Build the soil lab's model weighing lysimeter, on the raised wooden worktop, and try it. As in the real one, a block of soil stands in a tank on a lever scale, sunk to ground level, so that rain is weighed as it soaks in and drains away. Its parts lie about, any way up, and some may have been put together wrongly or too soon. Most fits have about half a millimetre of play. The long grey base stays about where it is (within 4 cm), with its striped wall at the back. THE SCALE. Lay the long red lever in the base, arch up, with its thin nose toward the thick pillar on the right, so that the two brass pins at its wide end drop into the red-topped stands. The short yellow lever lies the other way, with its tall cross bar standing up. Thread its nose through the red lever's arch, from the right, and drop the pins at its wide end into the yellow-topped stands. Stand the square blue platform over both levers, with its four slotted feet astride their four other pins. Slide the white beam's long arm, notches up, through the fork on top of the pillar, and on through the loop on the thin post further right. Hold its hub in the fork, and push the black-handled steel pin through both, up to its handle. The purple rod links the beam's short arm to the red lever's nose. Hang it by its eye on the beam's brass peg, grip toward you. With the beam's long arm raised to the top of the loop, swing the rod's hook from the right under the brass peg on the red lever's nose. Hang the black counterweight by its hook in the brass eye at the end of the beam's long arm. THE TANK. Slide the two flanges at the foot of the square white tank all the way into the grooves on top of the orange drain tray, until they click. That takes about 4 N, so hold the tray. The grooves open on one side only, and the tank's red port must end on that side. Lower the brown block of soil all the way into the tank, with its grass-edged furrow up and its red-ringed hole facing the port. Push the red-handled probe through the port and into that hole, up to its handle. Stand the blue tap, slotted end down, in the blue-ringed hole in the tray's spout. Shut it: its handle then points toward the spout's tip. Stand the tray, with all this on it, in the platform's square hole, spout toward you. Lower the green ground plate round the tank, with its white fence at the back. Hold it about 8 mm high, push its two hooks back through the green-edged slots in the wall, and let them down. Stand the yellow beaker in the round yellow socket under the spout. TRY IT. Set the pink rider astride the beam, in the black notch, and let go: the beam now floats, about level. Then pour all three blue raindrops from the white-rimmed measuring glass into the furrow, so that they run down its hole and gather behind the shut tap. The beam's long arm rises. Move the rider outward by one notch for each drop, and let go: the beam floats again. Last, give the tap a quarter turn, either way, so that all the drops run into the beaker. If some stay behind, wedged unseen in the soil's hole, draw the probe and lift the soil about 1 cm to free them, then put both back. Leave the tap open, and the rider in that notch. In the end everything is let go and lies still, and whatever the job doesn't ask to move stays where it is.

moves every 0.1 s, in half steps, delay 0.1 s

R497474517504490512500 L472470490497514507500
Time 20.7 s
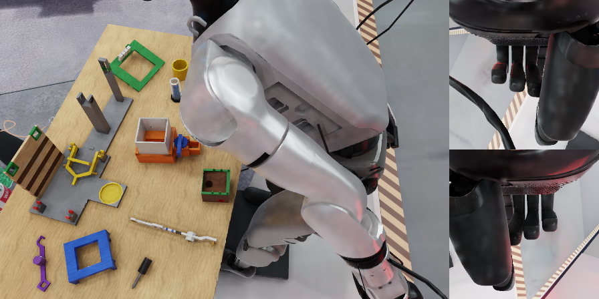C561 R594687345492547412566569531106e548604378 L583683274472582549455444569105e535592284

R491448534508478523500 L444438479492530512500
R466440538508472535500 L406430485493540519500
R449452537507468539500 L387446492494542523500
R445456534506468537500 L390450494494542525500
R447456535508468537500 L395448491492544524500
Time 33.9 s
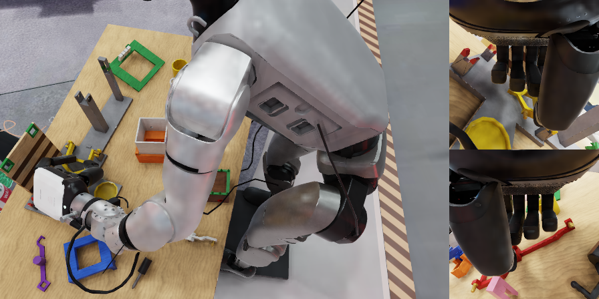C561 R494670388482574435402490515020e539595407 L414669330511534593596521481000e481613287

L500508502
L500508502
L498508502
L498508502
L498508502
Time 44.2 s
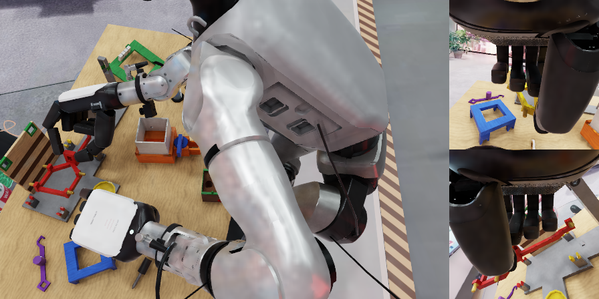C561 R424647328467558426406490534021e497623382 L447647295498579561588530464059e512577261

R453512500515510504490
R452498502517508503490
R448488503517508503490
R445486499516508501490
R460484501511504504490
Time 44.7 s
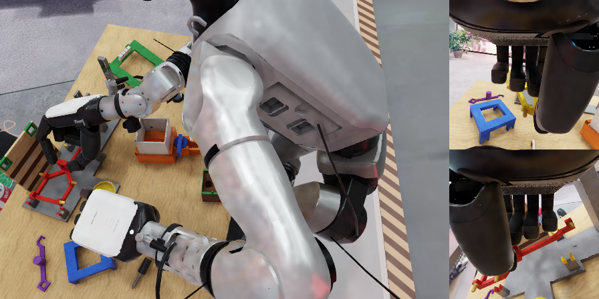C561 R417655329468571437408493538021e490621375 L447647295498579561588530464059e512577261

R469484499505502507490
R473482494500502510490
R472478490498500512490
R470472489496500515490
R470470489496500515490
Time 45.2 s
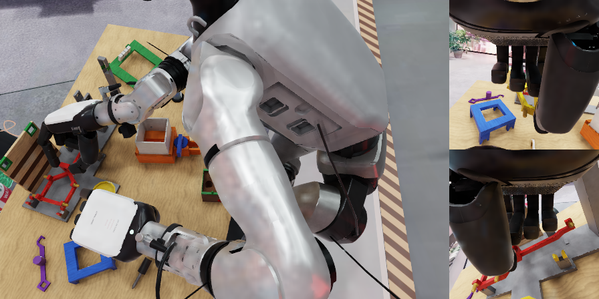C561 R417661330471575440408495539021e488620372 L447647295498579561588530464059e512577261

R470470491496500515490
R472474490498500514490
R474474492498500512490
R477472494498502512490
R479468493498502511490
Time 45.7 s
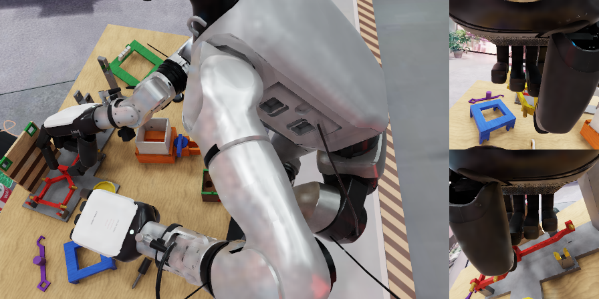C561 R416662329470574440408494539021e488620371 L447647295498579561588530464059e512577261

R479466493498500511490
R479466495498500511490
R479466495498500512490
R483468493498500511490
R485470492498500511490
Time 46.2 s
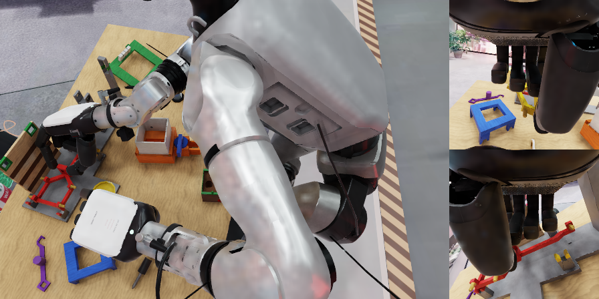C561 R415661329468574440408492539021e487620371 L447647295498579561588530464059e512577261

R489478494497500507490
R493488497
R495492497
R498494498
hold
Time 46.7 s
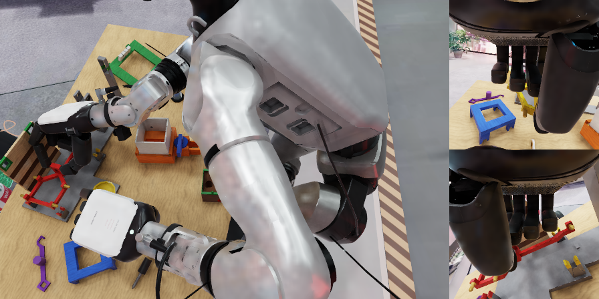C561 R413658328466572439409490539021e487620371 L447647295498579561588530464059e512577261

hold
hold
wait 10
R500508500504502499490
R500514500506506499490
R500518500508508497490
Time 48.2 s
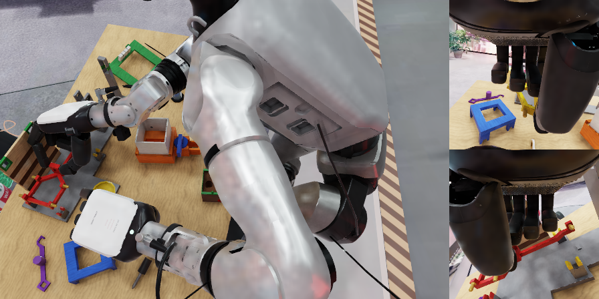C561 R413659328465573441409490540021e487620370 L447647295498579561588530464059e512577261

R498518502508508497490
R499512504506506499490
R499508504
hold
R502502498
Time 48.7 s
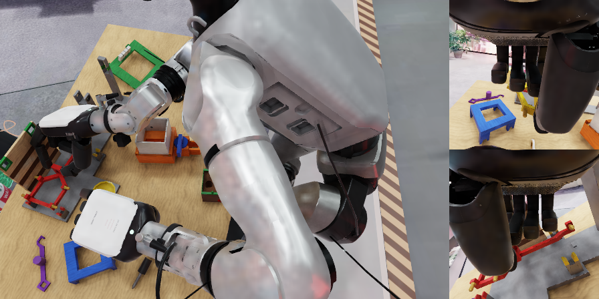C561 R413661329464575445411489544021e487619367 L447647295498579561588530464059e512577261

R501502496
R501500496
R501502496
hold
hold
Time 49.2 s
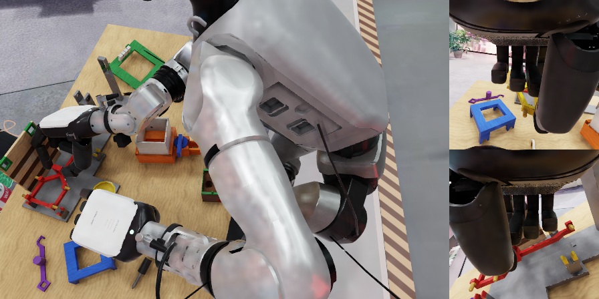C561 R413661329464575445411489544021e487619367 L447647295498579561588530464059e512577261

hold
hold
R502498498
R502496498500500498490
hold
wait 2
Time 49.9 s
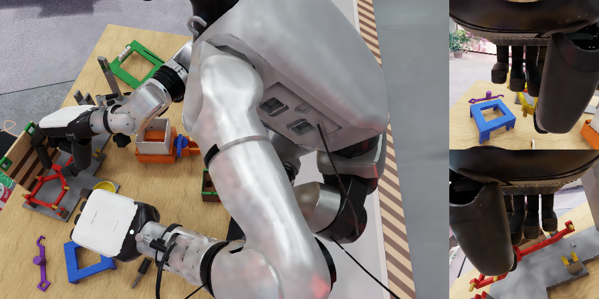C561 R413661329464575445411490544021e487619367 L447647295498579561588530464059e512577261

hold
hold
hold
hold
hold
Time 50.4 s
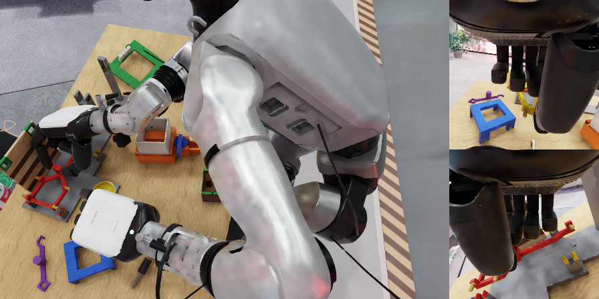C561 R413661328465575444411490544021e487619366 L447647295498579561588530464059e512577261

R500506498
R500512498
R500516498
R500520502
R500522502
R501522504
R504524501
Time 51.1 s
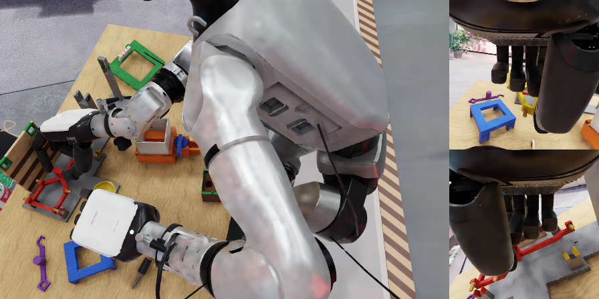C561 R413664328464575445410489543021e487619366 L447647295498579561588530464059e512577261

R503522504
R504522501
R505518503
R505516503
R507516505
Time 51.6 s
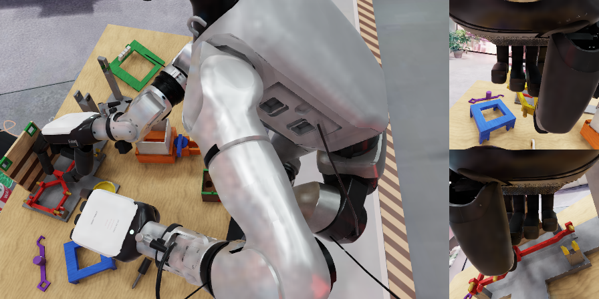C561 R412665327463574444411488543021e487619365 L447647295498579561588530464059e512577261

R507516505
R507514507
R507516507
R507514507
R507512507
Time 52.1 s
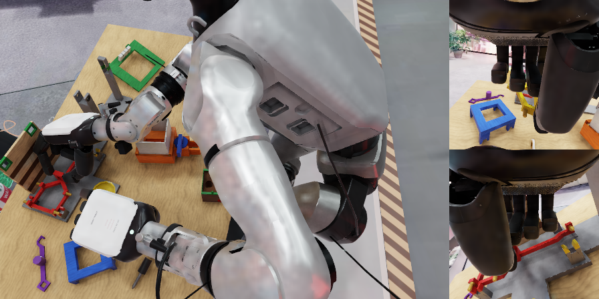C561 R413665327463574444411489543021e487619365 L447647295498579561588530464059e512577261

R505510505
R505508503
R505508503
R505508503
R505508503
R505508503
R505506503
R505506503
R505506503
R505506503
R505506503
R505506503
R502506502
R502506502
R502506502
R502506502
R505500505
R506492509
R506484509
R503472506
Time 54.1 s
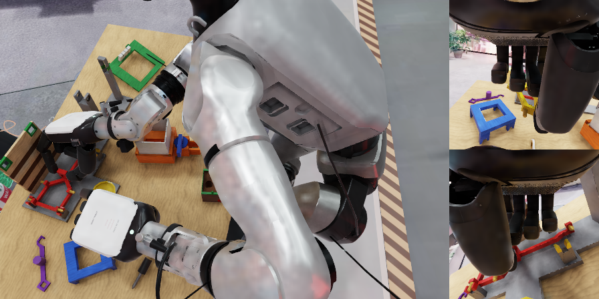C561 R414666329465575444411491544021e487619366 L447647295498579561588530464059e512577261

R501478504
R498484500
R495486495
R495486493501496506490
R495486493499496506490
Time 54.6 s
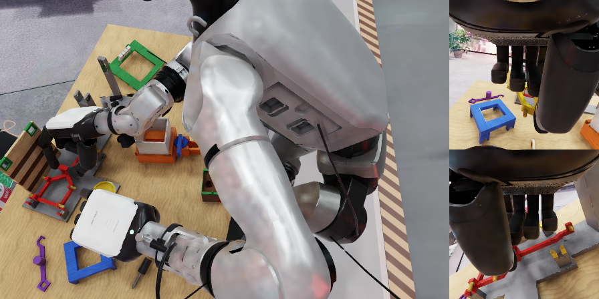C561 R415665331465576445411491545021e488620368 L447647295498579561588530464059e512577261

R494486491
R494484489
R494484489
R494486491
R495490493
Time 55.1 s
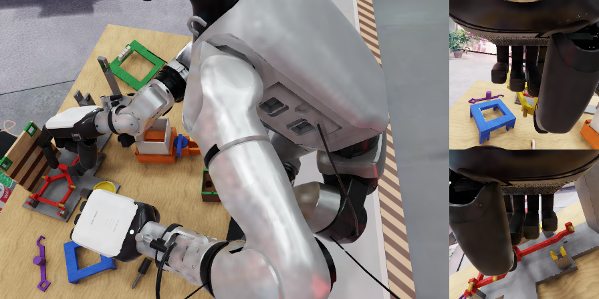C561 R414664330465575445411490544021e488620368 L447647295498579561588530464059e512577261

R495494497
R498496498
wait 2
R495488493504502499490
R492478487508504497490
R495484493508504497490
